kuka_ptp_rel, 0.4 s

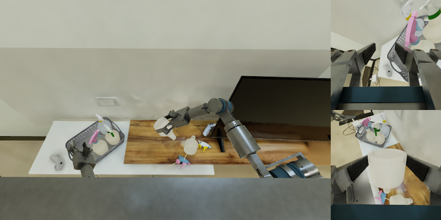R joints 131 -90 -114 -54 49 69 -53, 499 25 285, 20 62 -76, 93 -37 -6, 83. L joints -62 -93 115 -85 93 60 -55, 415 476 227, 71 56 -42, 9 -66 -74, 53. Torso joints 12. Base. Camera 53 0 1041, 59 0 -81, 0 -100 0

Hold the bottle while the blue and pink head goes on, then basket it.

R: PTP_REL {A1 4.11, A2 -0.25, A3 8.52, A4 0.00, A5 2.00, A6 4.73, A7 13.87}
R: GRIP(77.0)
L: PTP_REL {A1 -4.35, A2 -1.93, A3 8.36, A4 19.67, A5 21.00, A6 11.81, A7 -1.84}
L: GRIP(54.0)
